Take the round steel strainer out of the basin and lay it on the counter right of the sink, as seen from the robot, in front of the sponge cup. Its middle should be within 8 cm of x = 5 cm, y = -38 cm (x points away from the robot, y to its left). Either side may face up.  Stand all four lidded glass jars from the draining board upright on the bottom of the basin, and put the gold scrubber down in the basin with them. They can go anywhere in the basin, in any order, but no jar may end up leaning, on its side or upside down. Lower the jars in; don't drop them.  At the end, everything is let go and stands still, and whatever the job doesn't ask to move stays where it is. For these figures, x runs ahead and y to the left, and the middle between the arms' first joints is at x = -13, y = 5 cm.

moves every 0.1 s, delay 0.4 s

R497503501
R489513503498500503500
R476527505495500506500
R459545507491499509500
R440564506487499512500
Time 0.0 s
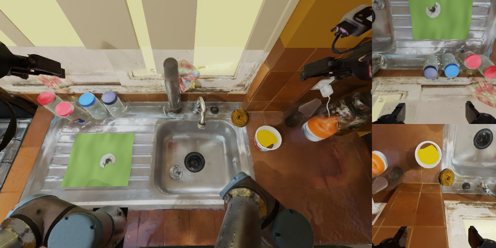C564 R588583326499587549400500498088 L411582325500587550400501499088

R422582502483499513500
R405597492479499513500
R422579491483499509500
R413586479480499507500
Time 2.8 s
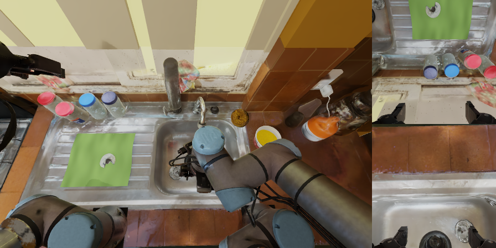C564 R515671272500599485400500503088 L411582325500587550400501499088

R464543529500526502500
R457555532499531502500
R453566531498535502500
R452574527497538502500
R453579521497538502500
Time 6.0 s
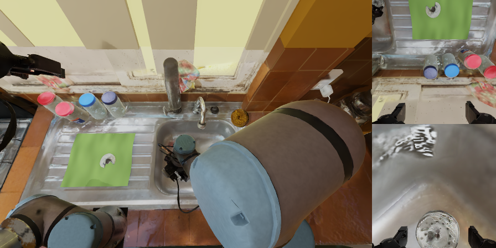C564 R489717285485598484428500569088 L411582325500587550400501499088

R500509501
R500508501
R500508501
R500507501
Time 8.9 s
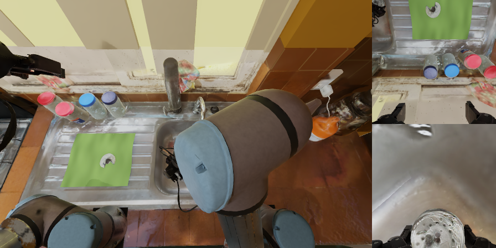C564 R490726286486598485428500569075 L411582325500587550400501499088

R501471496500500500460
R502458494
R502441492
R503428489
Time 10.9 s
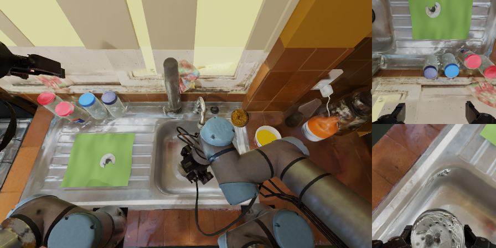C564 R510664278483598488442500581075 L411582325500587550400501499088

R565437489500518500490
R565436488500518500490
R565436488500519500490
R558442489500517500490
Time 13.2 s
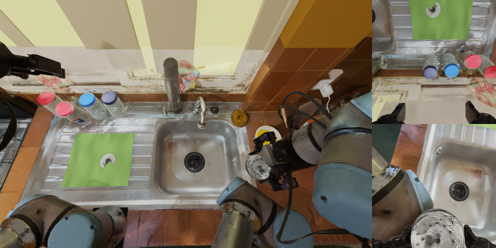C564 R556625274480598496482500598075 L411582325500587550400501499088

R580575516500512500490
R579580504500513500490
R580588494500514500490
R575592484500515501490
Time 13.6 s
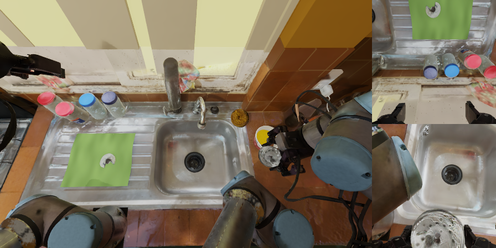C564 R574639286480598498491500600075 L411582325500587550400501499088

R565589476500514501490
R551579472500513501490
R537565473500511501490
R524548478500508500490
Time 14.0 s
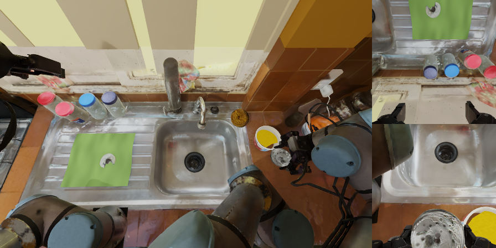C564 R594658288480598500501500600075 L411582325500587550400501499088

R514531485500505500490
R507518491500503500490
R503510495
R501505497
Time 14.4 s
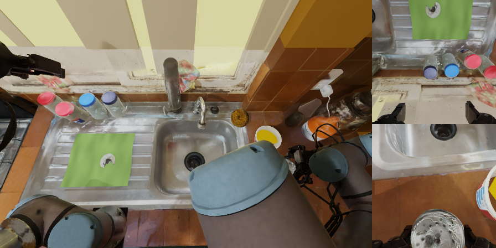C564 R608677283479598503512500599075 L411582325500587550400501499088

R500503499
hold
hold
hold
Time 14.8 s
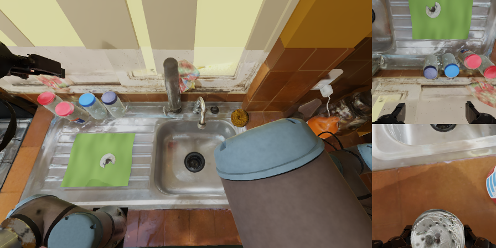C564 R610683280480598503516500599075 L411582325500587550400501499088

R500501500
R500502500
R500502500
R500503500
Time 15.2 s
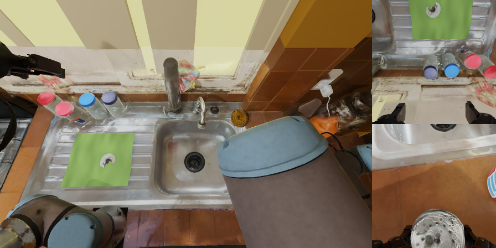C564 R610683280480598503516500599075 L411582325500587550400501499088

R500503500
R500503500
R500504500
R500504500
R500504500
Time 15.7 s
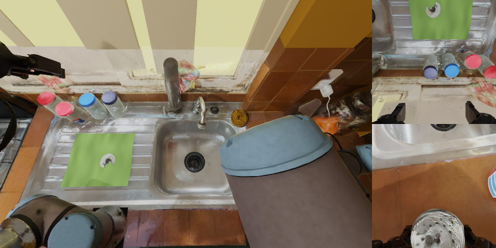C564 R610684280479598503516500599075 L411582325500587550400501499088

R500504500
R500503500
hold
hold
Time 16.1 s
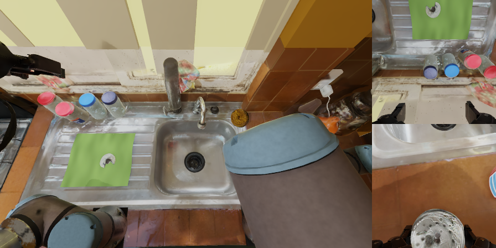C564 R610685280479598503516500599075 L411582325500587550400501499088

hold
hold
hold
R500500500500500500514
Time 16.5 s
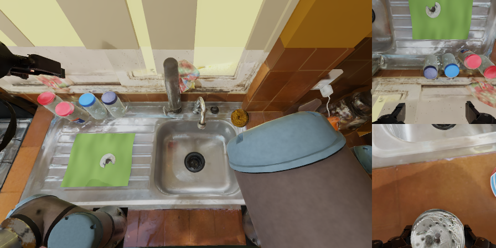C564 R610686279480598503516500599075 L411582325500587550400501499088

R499499500500500500513
R499499500500500500513
R499499500500500500513
R500499500500500500509
hold
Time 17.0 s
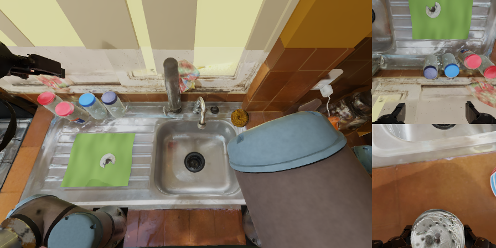C564 R610686280480598503516500599075 L411582325500587550400501499088

hold
hold
R500494500
R500488500
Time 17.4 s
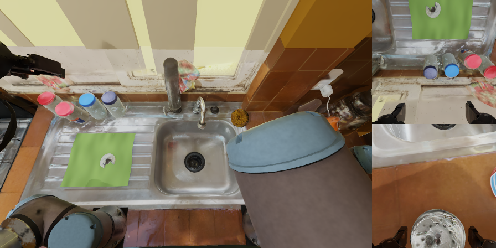C564 R610686279480598503516500599088 L411582325500587550400501499088

R500474501
R500463501
R494450510500497496500
R487442518500495493500
R478441530500492488500
R471443540500489484500
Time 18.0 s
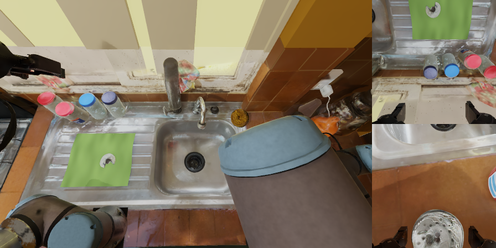C564 R610683279480598503516500599088 L411582325500587550400501499088

R466447547501487480500
R463450552502486478500
R466456549503487480500
R469461545503488482500
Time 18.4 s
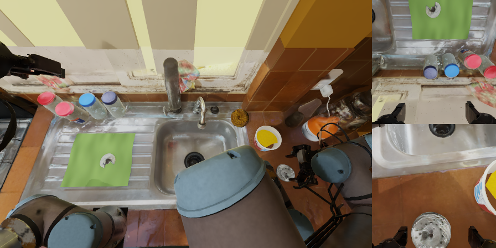C564 R608670283485599503512499599088 L411582325500587550400501499088

R477472533503491487500
R485482522502494492500
R491491512501497495500
R496496506500498498500
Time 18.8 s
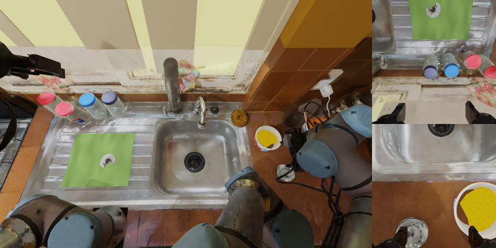C564 R600658295501600502501498600088 L411582325500587550400501499088

R498498503
R499499502
hold
hold
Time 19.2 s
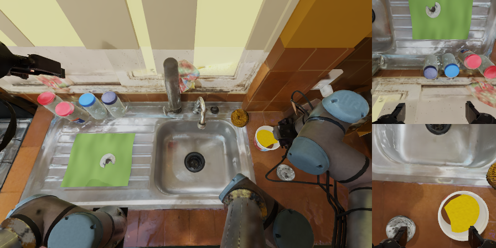C564 R596653301509599504495496600088 L411582325500587550400501499088

hold
hold
R501501503500500499500
R500503512500498497500
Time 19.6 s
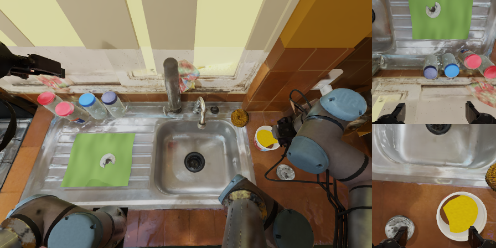C564 R595653302510599504494497600088 L411582325500587550400501499088

R498507526499496494500
R492513544499493491500
R483521562499491487500
R470529577501489484500
R453538586503488482500
R437545588505487482500
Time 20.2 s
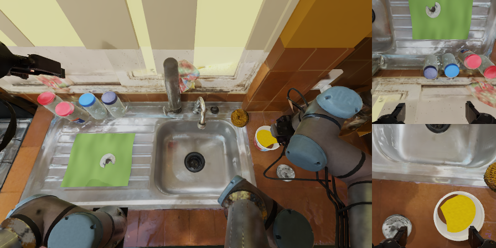C564 R595653304512599504493497600088 L411582325500587550400501499088

R423551583508487483500
R417552572509488485500
R420548556509489487500
R434538539508492491500
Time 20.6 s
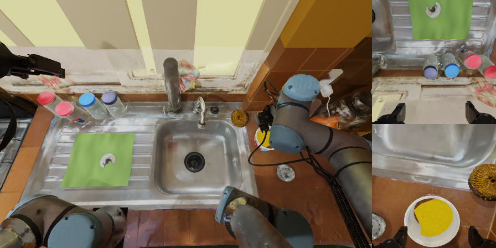C564 R590659321524597505484499599088 L411582325500587550400501499088

R455526524505494494500
R473515513503497497500
R486508506502498498500
R493504503
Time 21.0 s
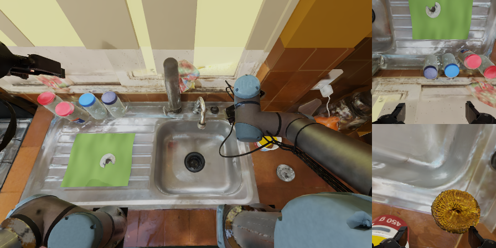C564 R572671339535593514473495596088 L411582325500587550400501499088

R497502501
hold
hold
hold
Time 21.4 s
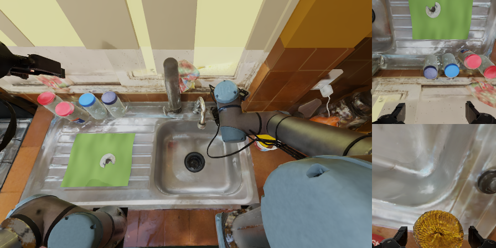C564 R563676344538591519470493595088 L411582325500587550400501499088

hold
hold
hold
hold
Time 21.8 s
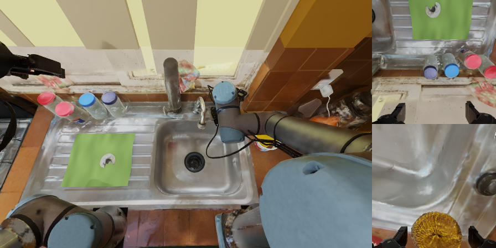C564 R562676344538590520469493595088 L411582325500587550400501499088

hold
R501505501
R502511501501500501500
R503515502
R504519502502499501500
R504519503
R503518503
R503517502502499500500
R502513502
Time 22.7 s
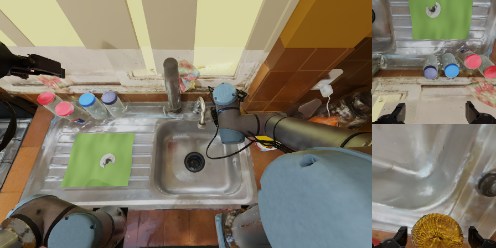C564 R563678344538590520469492595088 L411582325500587550400501499088

R503510502
R505509503
R506508503
R507507503
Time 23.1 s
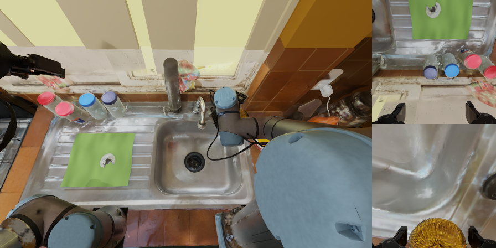C564 R564682345538590522469491594088 L411582325500587550400501499088

R507507503
R506506503
R506506503
R505505503
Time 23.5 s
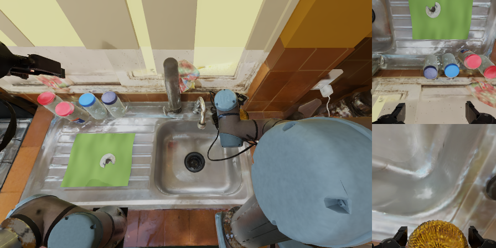C564 R565685345538590522468490594088 L411582325500587550400501499088

R504505502
R504504502
R504504502
R503504502
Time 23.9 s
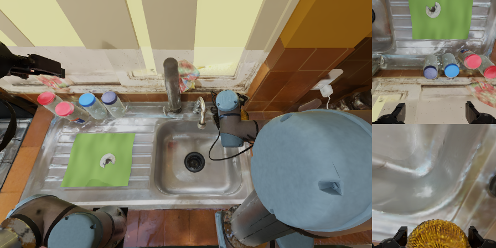C564 R566686346538590522468490594088 L411582325500587550400501499088

R503503502
R503503502
R503503502
R503503502
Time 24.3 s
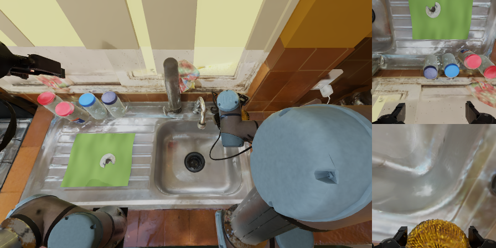C564 R567687346538590522468490594088 L411582325500587550400501499088

R503503502
R503503502
R503503501
R503503501
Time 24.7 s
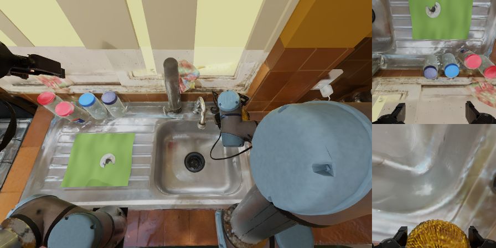C564 R568687347538590522468490594088 L411582325500587550400501499088

R502503501
R502503501
R501502501
hold
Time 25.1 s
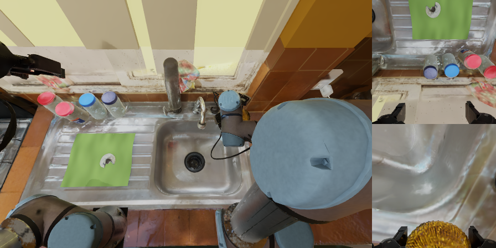C564 R569688347538590522468490594088 L411582325500587550400501499088

hold
R500501500500500500475
R500500500500500500475
R500500500500500500475
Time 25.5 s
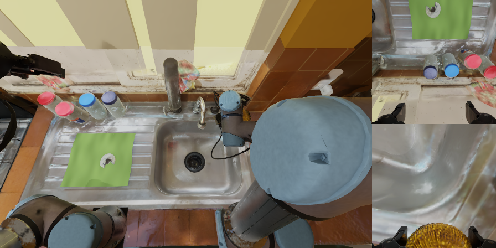C564 R569689347538590522468490594088 L411582325500587550400501499088

hold
R500500500500500500491
hold
hold
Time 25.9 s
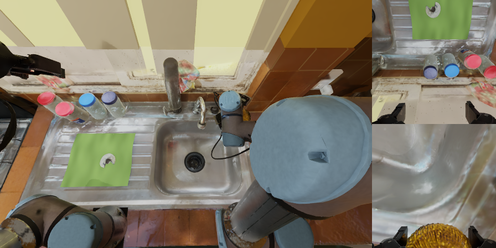C564 R569689347538590522468490594080 L411582325500587550400501499088

hold
hold
hold
hold
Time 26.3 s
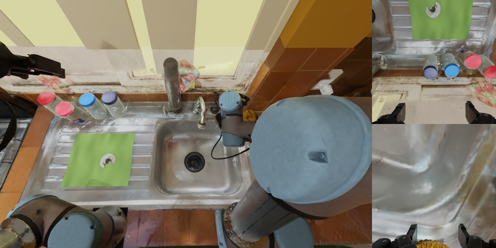C564 R569689347537590523468490594063 L411582325500587550400501499088

hold
R500499500
hold
R500498500
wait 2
R500498501
R500498501
R500498501
hold
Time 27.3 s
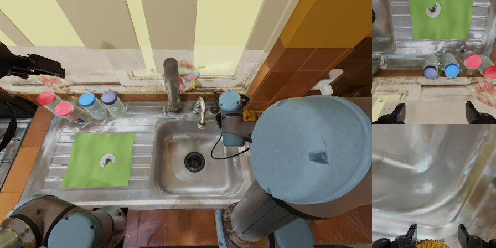C564 R570689347538590522468490594063 L411582325500587550400501499088

hold
hold
hold
hold
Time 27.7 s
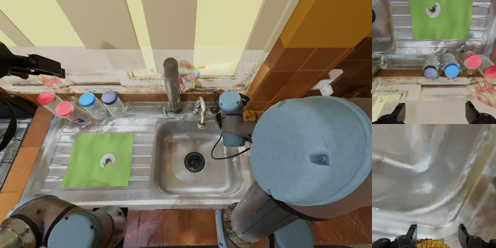C564 R570688347538590522468490594063 L411582325500587550400501499088

R499496499500498500525
R499492499500496500525
R498483497499491501525
R498477495498487501524
R501476494497481501509
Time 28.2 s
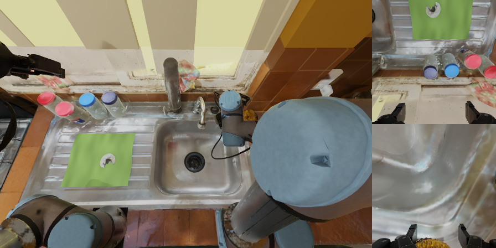C564 R570688347538590522468490594063 L411582325500587550400501499088

R503477493496477501500
R506481493496474501500
R508484493496472501500
R510488493495471500500
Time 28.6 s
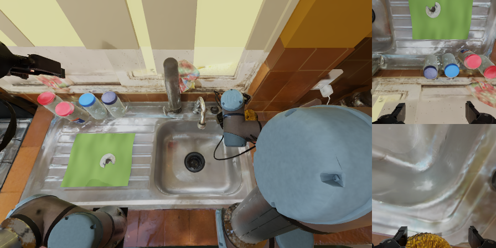C564 R569685347536590524462490592088 L411582325500587550400501499088

R511490493496471500500
R511492493496470499500
R512493493496470499500
R512494494496470499500
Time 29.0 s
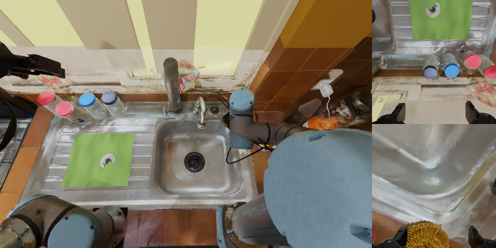C564 R570679346529591528444492583088 L411582325500587550400501499088

R513495494495470499500
R513496494495471499500
R512497493496472498500
R510498494497478499500
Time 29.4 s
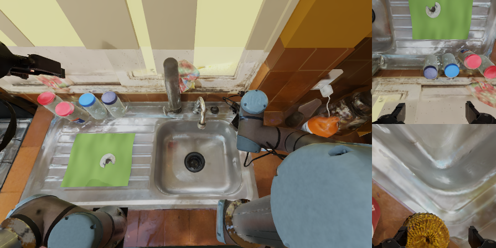C564 R573677344522592531426495567088 L411582325500587550400501499088

R509498494497479498500
R508499495497481498500
R508499495497482498500
R506499496498486499500
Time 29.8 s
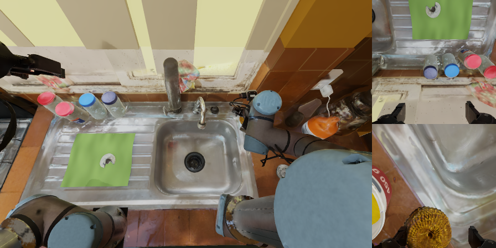C564 R576676343515593532412498547088 L411582325500587550400501499088

R506499496498487499500
R505499496498487499500
R505499496498487499500
R505500496498487499500
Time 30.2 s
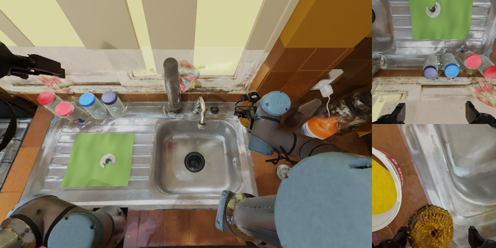C564 R578675342511594533405501532088 L411582325500587550400501499088

R505500497498489499500
R504500497499490499500
R504500497499491499500
R504500497499491499500
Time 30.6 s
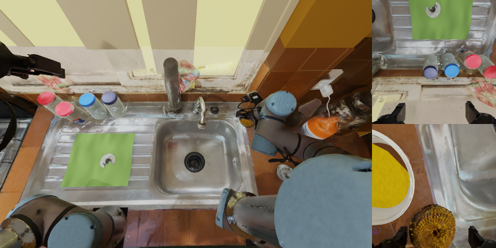C564 R580675341509594532402502521088 L411582325500587550400501499088

R503500497499492499500
R503500497499492499500
R503500497499492499500
R503500497499492499500
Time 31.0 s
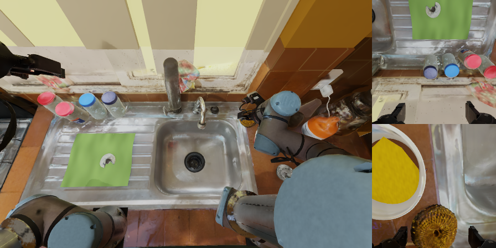C564 R581674341507594532401503512088 L411582325500587550400501499088

R503500497499493499500
R503500497499493500500
R503500498499493500500
R503500498499493499500
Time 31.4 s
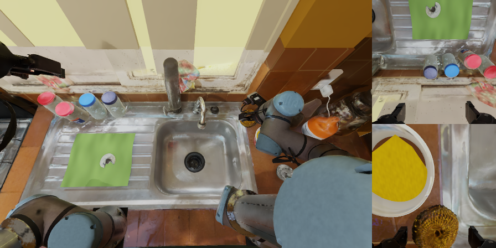C564 R582674340505595532400504506088 L411582325500587550400501499088

R503500498499493499500
R503500498499494499500
R502500499499495499500
R501500499499497500500
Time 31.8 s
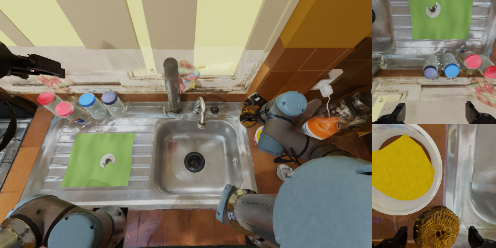C564 R583674340504595532400504500088 L411582325500587550400501499088

hold
hold
hold
hold
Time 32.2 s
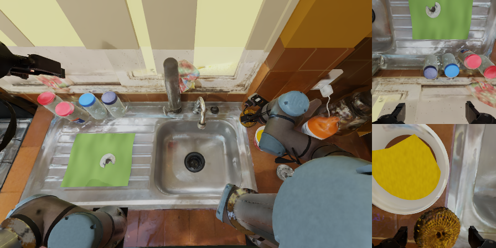C564 R583674340503595531400505494088 L411582325500587550400501499088

hold
R500507500
R500512500
R501517501
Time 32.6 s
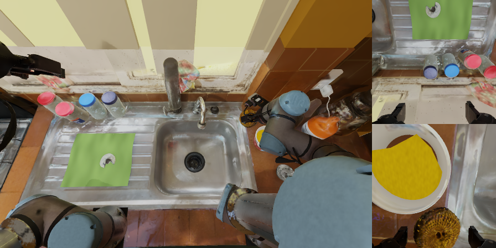C564 R583674340503595531400505493088 L411582325500587550400501499088

R500520500
R501520500
R500519500
R500518500
R500514500
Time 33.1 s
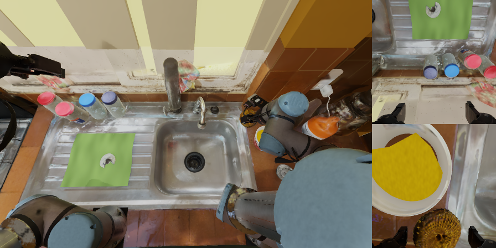C564 R584675340503595531400505493088 L411582325500587550400501499088

R500512502
R500511503
R500510504
R499509505
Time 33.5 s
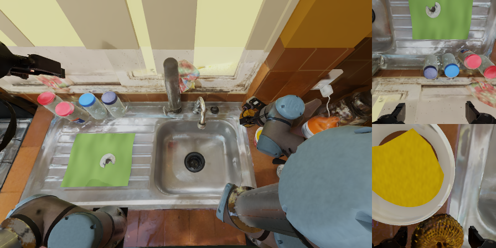C564 R584680340503595531400505493088 L411582325500587550400501499088

R499509505
R500508505
R500507505
R500506504
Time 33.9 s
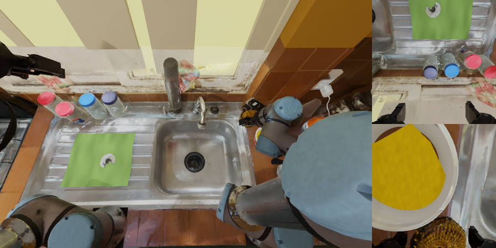C564 R584683340503595531400505493088 L411582325500587550400501499088

R500506504
R499505504
R499505503
R499505503
